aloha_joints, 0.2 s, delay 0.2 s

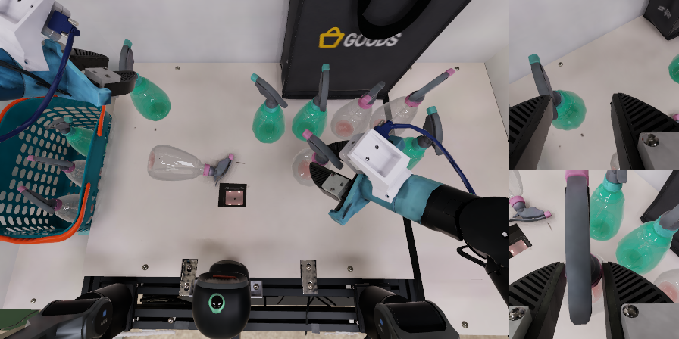R joints 3 62 -37 47 40 -77, 277 -152 170, 53 51 -67, 76 -64 11, 30. L joints 3 86 -76 -31 50 49, 420 225 242, 62 -34 -71, -52 -86 -4, 50. Camera 140 -26 583, 28 1 -96, 1 -100 -1
[0.049, 1.499, -1.332, -0.535, 0.865, 0.855, 0.53, 0.050, 1.086, -0.651, 0.828, 0.701, -1.344, 0.32]

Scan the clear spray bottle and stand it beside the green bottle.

[0.070, 1.610, -1.444, -0.462, 0.815, 0.696, 0.53, -0.101, 1.092, -0.645, 0.790, 0.682, -1.223, 0.00]
